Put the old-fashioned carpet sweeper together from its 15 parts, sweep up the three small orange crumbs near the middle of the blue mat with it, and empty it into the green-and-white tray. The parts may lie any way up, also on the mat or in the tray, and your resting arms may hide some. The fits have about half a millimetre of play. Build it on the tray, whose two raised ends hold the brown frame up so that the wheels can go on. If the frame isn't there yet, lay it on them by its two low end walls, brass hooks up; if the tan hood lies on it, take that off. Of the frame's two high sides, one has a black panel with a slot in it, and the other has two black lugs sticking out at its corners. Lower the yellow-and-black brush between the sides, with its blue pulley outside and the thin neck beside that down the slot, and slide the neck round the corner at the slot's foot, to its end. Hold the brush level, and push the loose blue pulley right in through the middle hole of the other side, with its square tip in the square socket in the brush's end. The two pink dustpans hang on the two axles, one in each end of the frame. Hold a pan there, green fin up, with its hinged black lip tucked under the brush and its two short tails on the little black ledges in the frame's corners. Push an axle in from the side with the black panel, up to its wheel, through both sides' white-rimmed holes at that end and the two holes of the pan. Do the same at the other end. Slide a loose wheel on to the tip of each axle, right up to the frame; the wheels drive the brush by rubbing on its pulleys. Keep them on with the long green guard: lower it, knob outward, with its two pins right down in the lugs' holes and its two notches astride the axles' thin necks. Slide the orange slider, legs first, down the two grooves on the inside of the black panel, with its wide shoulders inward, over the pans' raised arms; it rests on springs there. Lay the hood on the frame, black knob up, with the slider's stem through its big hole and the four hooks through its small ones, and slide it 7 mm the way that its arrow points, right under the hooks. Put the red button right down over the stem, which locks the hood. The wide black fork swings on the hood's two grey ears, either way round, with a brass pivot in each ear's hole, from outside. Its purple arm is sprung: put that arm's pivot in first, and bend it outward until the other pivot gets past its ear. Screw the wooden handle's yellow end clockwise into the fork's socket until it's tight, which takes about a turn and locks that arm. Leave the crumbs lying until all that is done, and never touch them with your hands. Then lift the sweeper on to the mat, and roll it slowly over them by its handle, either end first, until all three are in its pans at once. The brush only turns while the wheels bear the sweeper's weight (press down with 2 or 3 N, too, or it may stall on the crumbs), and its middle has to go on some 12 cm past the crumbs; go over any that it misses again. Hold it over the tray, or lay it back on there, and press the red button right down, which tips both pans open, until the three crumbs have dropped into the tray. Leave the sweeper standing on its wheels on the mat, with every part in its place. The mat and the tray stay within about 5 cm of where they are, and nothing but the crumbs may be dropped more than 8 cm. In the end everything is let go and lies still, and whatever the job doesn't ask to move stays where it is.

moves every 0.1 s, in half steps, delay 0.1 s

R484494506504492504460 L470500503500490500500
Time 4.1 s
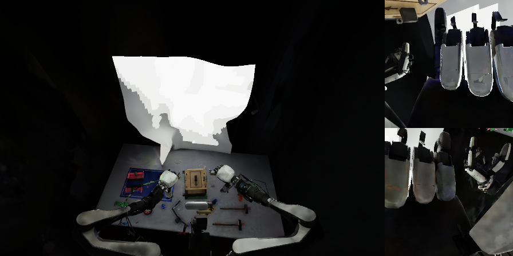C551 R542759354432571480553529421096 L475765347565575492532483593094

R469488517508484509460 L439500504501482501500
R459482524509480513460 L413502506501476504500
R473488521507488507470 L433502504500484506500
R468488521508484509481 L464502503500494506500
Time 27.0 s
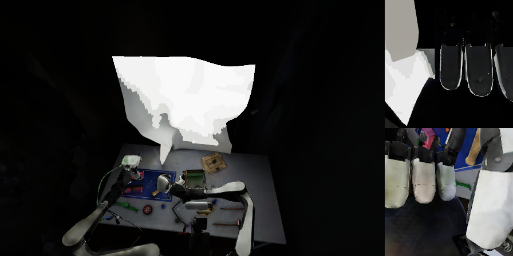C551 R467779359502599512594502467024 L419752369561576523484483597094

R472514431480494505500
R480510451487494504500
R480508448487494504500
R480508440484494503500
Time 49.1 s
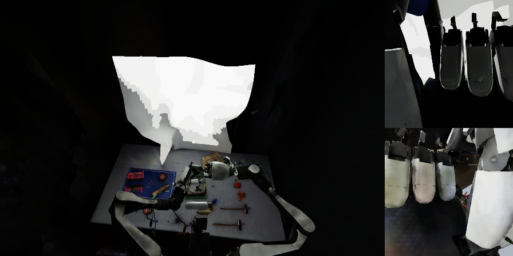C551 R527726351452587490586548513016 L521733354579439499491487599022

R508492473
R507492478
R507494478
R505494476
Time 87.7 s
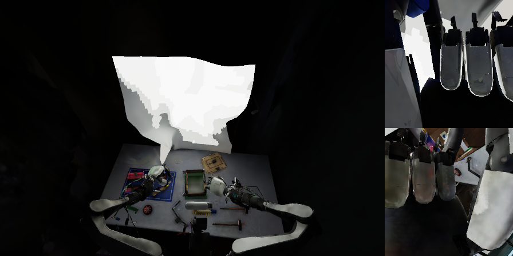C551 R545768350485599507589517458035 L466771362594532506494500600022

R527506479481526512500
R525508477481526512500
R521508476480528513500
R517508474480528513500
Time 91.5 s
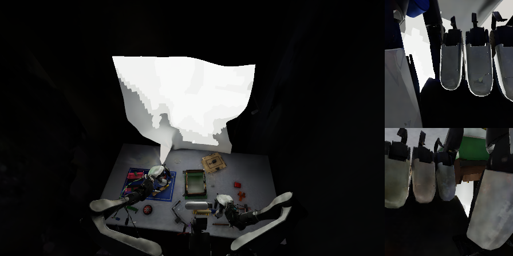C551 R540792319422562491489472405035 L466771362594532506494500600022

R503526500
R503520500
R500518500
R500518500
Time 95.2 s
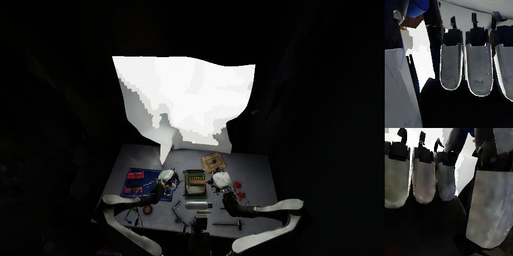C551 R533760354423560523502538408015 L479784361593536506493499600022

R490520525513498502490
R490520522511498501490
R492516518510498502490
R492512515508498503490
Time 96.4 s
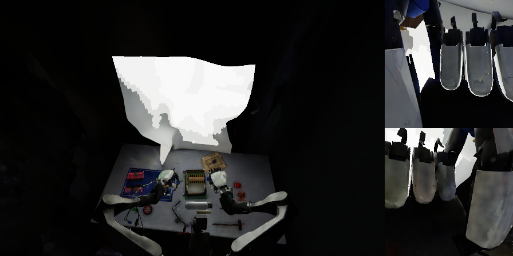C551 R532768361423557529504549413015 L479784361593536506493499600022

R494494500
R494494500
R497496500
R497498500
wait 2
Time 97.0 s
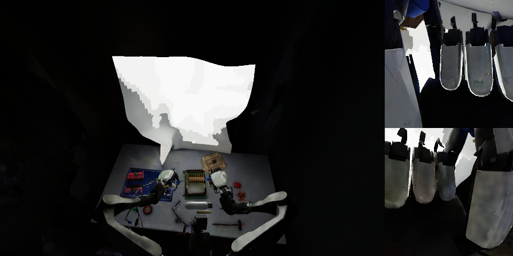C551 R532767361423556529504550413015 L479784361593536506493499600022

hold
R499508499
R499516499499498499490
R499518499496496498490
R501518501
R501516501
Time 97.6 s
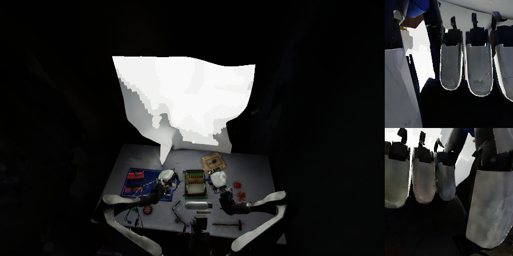C551 R531769361422557527506549413015 L479784361593536506493499600021

R503516500500498497490
R500514500
R503512503
R503508503
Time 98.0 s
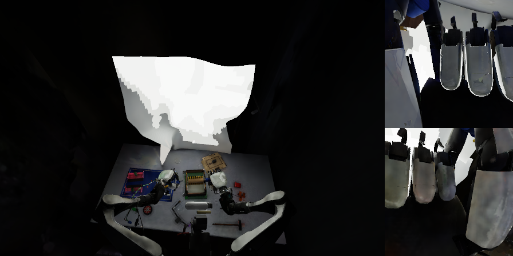C551 R531772361422557526507549413015 L479784361593536506493499600021

R501504501
hold
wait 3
R506502500
R507502502
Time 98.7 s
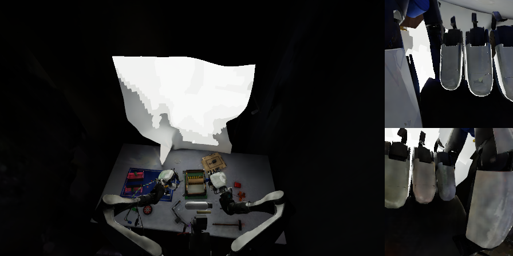C551 R531772361422557526507549413015 L479784361593536506493499600021

R507500502
R504500502
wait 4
R497500500
R493500498
R493500498
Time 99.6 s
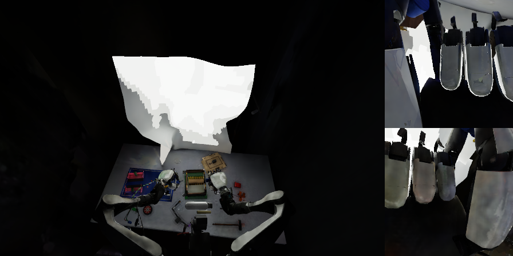C551 R532773361422558526507549413015 L479784361593536506493499600021

R493498498
R494496500
R494496500
R497504500
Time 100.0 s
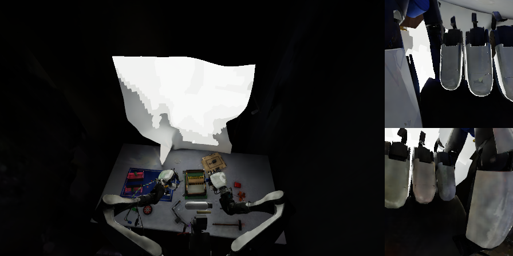C551 R532773362423558526508549413015 L479784361593536506493499600021

R499510501
R499510501
R500512500
R500512500
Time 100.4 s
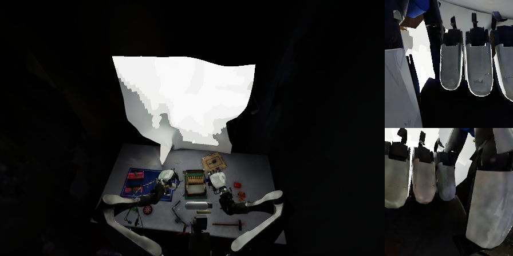C551 R531774362422558526507549413015 L479784361593536506493499600021

R500510500
R500504500
R499502499
hold
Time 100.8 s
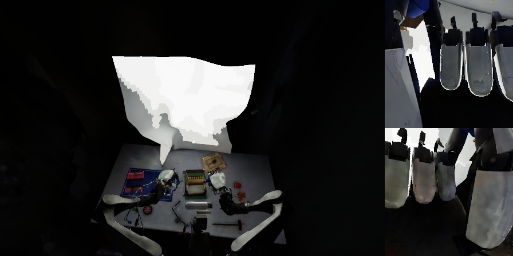C551 R531775362422558526507549413015 L479784361593536506493499600021

R499514499
R500526500
R500534500
R500532500
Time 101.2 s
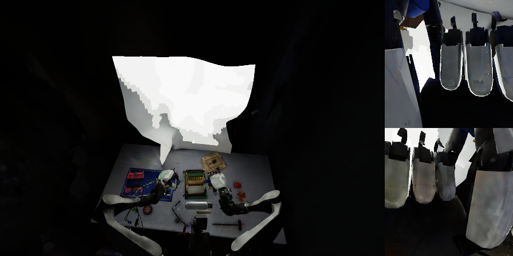C551 R531779362422557526507549413015 L479784361593536506493499600021

R500522500
R500518500
R500516500
R500514500
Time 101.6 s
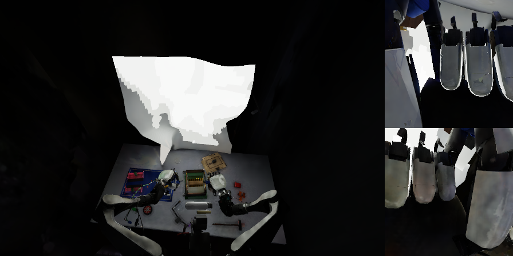C551 R531782362422557526507549413015 L479784361593536506493499600021

R498508504
R498504510499502501490
R498502513
R498498513
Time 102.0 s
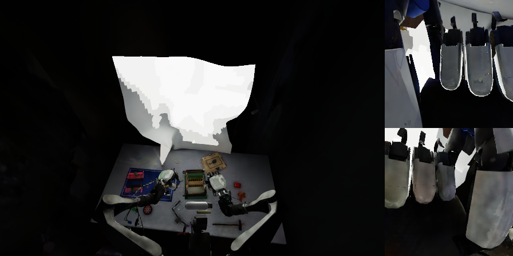C551 R531783363422557526507549413015 L479784361593536506493499600021

R497498508
R498500504
hold
hold
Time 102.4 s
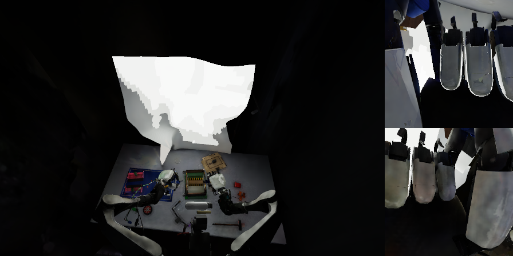C551 R531783364422557526507549413015 L479784361593536506493499600021

hold
R499498501494500500490 L501500499508498509490
R500498500489500499490 L502500496516498518490
R499498499486500499490 L507498493517496519490
R501498499486500499490 L512500492517498519490
R500498497487500498490 L512500492519498518490
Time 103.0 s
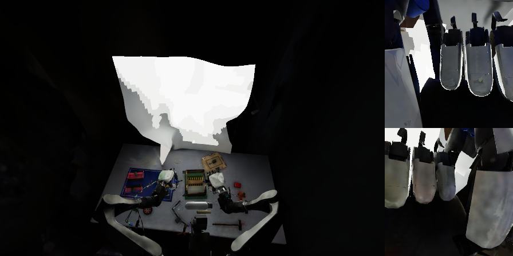C551 R531783364422559523506543410015 L477784362587548513492487599021

R501500499487500498490 L509502495520498519490
R499498499487498501490 L510502493520496519490
R499498499486498499490 L510502493520498519490
R501500499486500499490 L510502493520498519490
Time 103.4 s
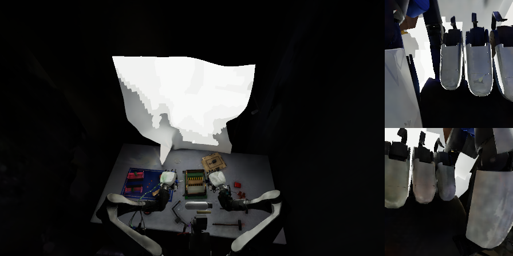C551 R531783364423561518507535407015 L477784362578558524493471596021

R500500497486500499490 L507504496519498521490
R500500497486500499490 L509504495519496521490
R500500497486500499490 L512504495520498519490
R500500497492498500490 L514504495518498516490
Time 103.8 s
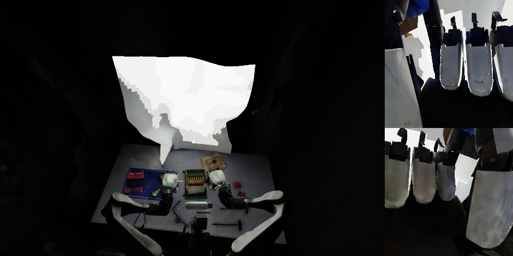C551 R531783364423562512506527404015 L477784362566566534496457590021

L514506495513498515490
L517504498508498506490
L523502498
L516500499
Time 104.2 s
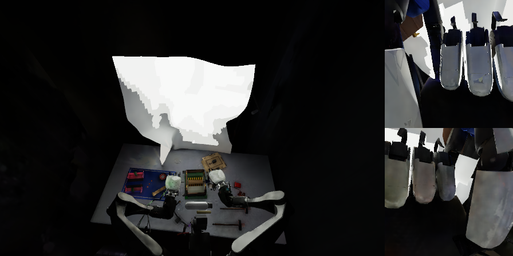C551 R531783364423563511507525403015 L479785362560569541499450586021

L508500500
L504498502
L504498502
L503498500
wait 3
L504498502
L510498502500496500490
L513498502
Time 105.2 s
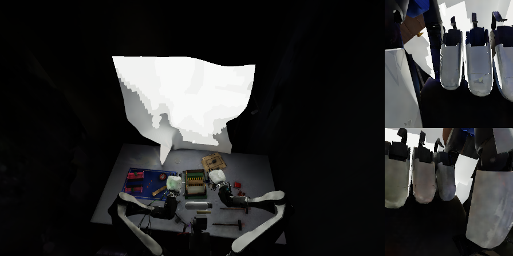C551 R531783364423563510507525403015 L480785362560569541499450586021

L517498501
L514500501
L511500501
L513500499
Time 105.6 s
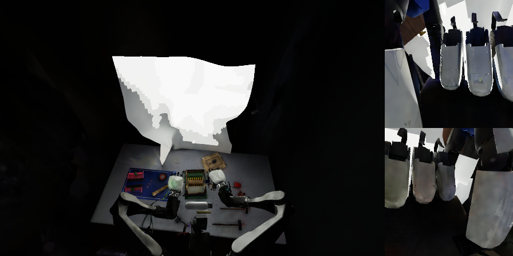C551 R531783364423563510507525403015 L482785362559569542498450586021

L516500499
L513500499
L510500499
L504500499
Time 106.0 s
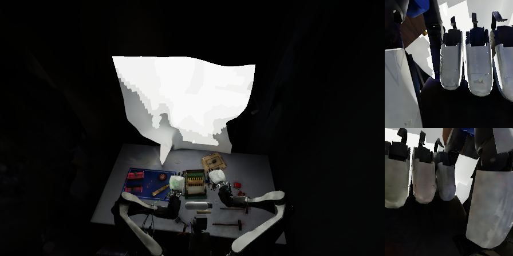C551 R531783364423563510507524403015 L484785362559569542498450586021

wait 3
R500502500500502503490 L503498500
L504498502
L504500502
L508500500
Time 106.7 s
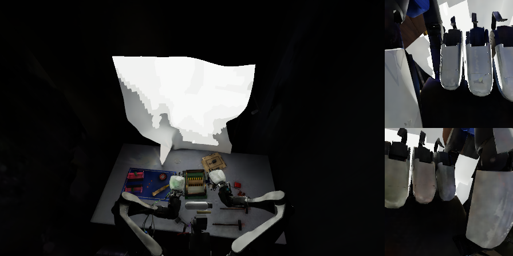C551 R531783364422562510506524403015 L484785362559569542498450586021

L511500501
L514500501
L514500501
L510500499
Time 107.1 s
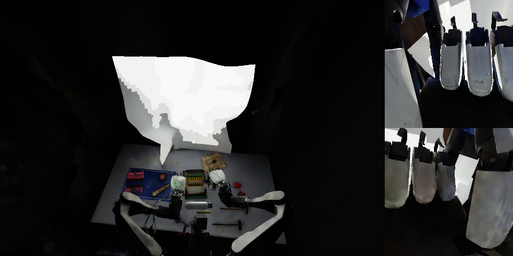C551 R531783364422562511506524403015 L486785362559569542498450586021

L506500500
hold
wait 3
L506500500
L510500499
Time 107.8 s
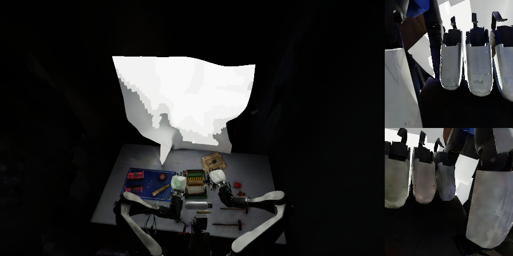C551 R531783364422562511506524403015 L486785362559569542497449586021

L510500499499500499518
L507500499499500499518
L507498499499502499515
L501500499500500500509
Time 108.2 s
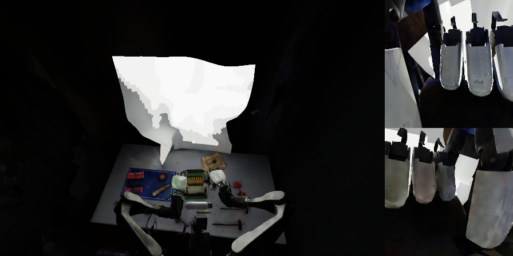C551 R531783364422562511505524403015 L488785363559569542497450586026

L496502498500498500506
L496502498500500500505
L496502498499500501505
hold
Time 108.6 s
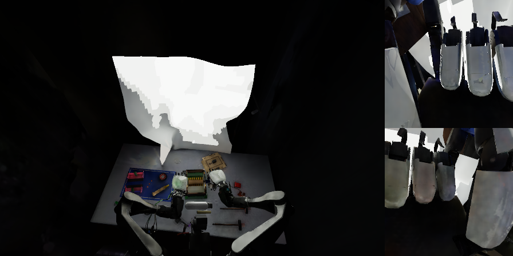C551 R531783364422562511505524403015 L488784363560568542497450586029

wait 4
L480500499
L462502497499502499500
L460502498
L469502501489506494500
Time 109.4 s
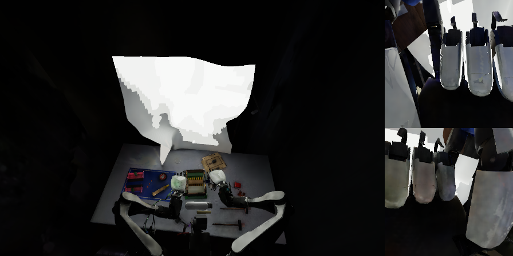C551 R531783364422562511505524403015 L484785362561568541498450587030

L483500502481512482500
L483496505477516480500
L477494510478516482500
L478494512478516482500
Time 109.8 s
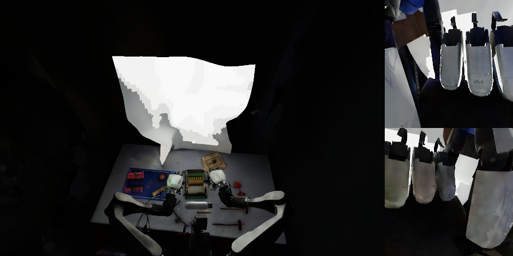C551 R531783364422562511505524403015 L484786361575562522501466594030

L480496510478516482500
L480498510478516482500
L477498510478516482500
L480500510488510492468
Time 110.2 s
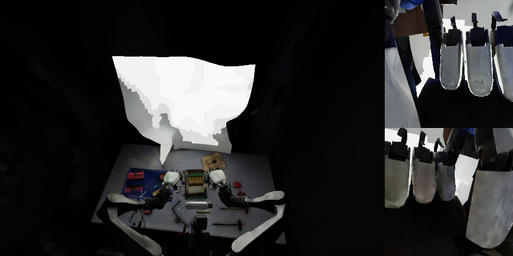C551 R531783364422562511505524403015 L484785360586551505507479598030

L481500512497502503468
L491498508501498501480
L498498504
hold
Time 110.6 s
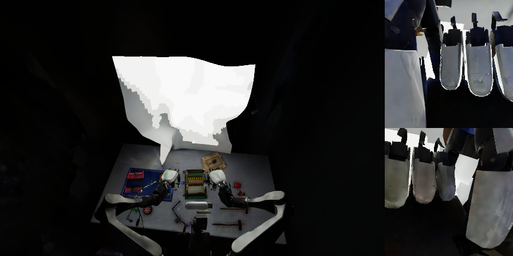C551 R531783364422562511505524403015 L481785362587550501509483598000

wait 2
L510500499
L520502498
L527500497499502499500
L524500497
